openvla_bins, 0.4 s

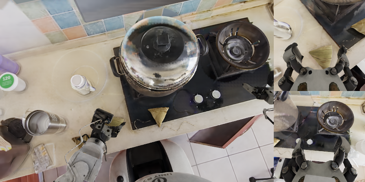R 465 -44 683, -27 -62 74, 95 -32 7, 104. L -117 117 789, 26 -58 77, 92 38 -2, 119. Camera 863, 0 -23 -97

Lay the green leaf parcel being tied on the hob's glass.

128 128 128 128 128 128 221 128 136 161 128 128 128 254
